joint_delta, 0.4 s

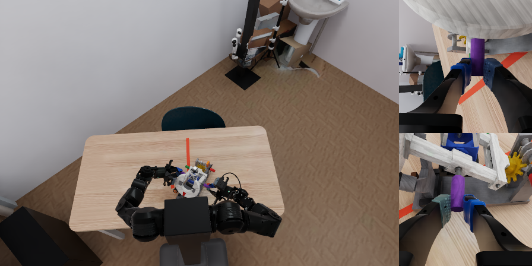R joints -4 59 -36 91 29 24 19, 215 -109 119, 46 74 -48, 83 -56 -7, 15. L joints -35 -31 47 60 53 -12 -56, 312 44 126, 19 -87 -45, -47 32 -82, 15. Camera -162 -38 1334, 50 -3 -86, -8 -100 -1

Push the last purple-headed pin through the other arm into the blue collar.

R517479496501502498477485 L501502500503499498501485
